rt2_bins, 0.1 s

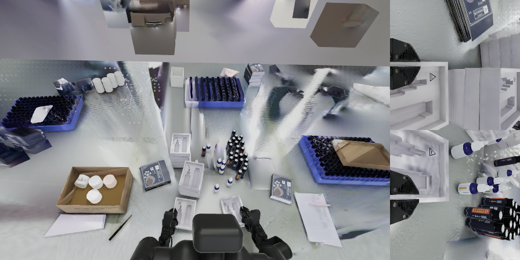R 352 -249 59, 79 19 -58, 24 -97 1, 8. L 305 187 66, 82 -7 -57, -8 -100 0, 9. Camera -62 73 1296, 64 2 -77, 7 -100 3

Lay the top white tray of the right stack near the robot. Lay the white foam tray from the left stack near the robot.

0 128 128 125 128 128 128 246 128 128 125 128 129 128 247
